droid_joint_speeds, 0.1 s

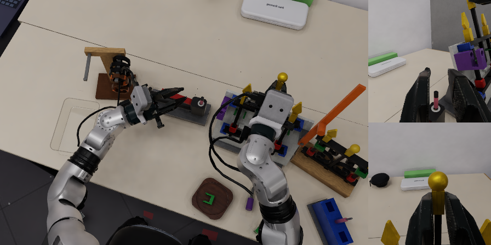R joints -68 -29 16 -6 63 49 -56, 448 -115 273, 99 -6 -8, -6 -100 0, 13. L joints -41 40 -21 22 -50 -8 -39, 406 88 177, 63 -76 16, -77 -64 -4, 19. Camera 75 -34 922, 34 12 -93, 32 -95 0

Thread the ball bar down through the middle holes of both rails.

[0.12, 0.01, 0.04, -0.09, -0.06, -0.08, 0.00, 1.00, 0.00, 0.00, 0.00, 0.00, 0.00, 0.00, 0.00, 0.76]
